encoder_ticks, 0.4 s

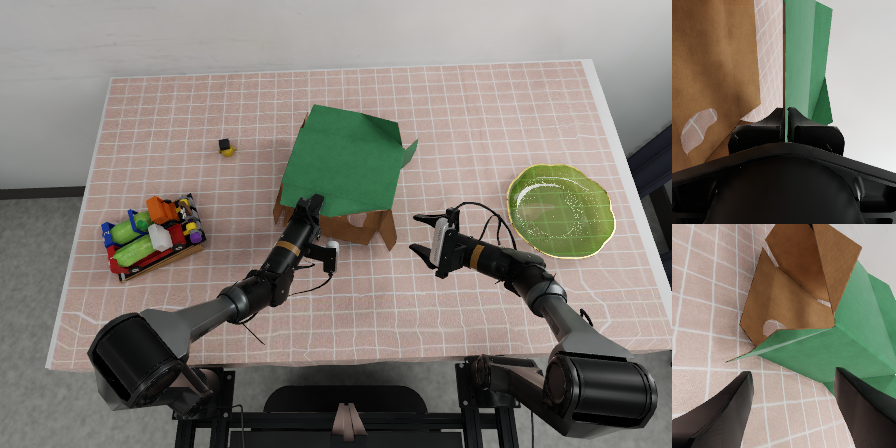R joints -8 77 -25 -87 -49 -3, 282 -165 125, 55 68 -49, 73 -10 68, 59. L joints -45 93 -37 -31 -39 106, 351 40 153, 87 -40 -29, 27 -9 96, 3. Camera -6 1 915, 37 0 -93, -4 -100 -2
1962,2927,1768,1053,1493,2013,59,1539,3107,1629,1690,1603,3249,3

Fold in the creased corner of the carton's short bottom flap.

1937,2876,1819,1044,1496,1901,60,1539,3107,1631,1682,1601,3257,0
